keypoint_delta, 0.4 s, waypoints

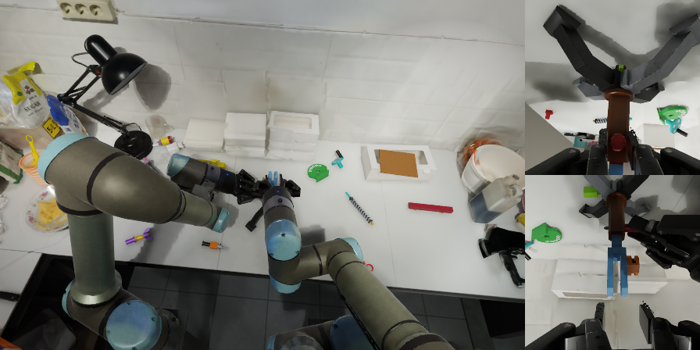R 47 777 508, -3 51 86, -100 0 -4, 39. L 12 927 550, 87 49 0, -4 7 100, 23. Camera 1053, 1 83 56, 100 -2 0

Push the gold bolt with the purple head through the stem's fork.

R500500500496500500505500500 L477485500500500504500499495
